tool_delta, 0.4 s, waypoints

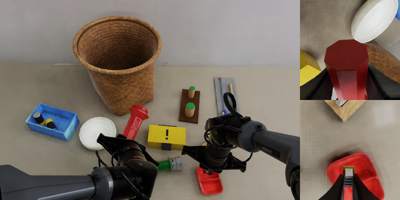R 164 679 294, -2 100 1, 95 2 -30, 8. L -68 608 334, -22 68 70, -84 -50 22, 34. Camera 723, 0 78 63, 100 0 0

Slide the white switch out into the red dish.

R498504513498499500496 L500500500500500500466
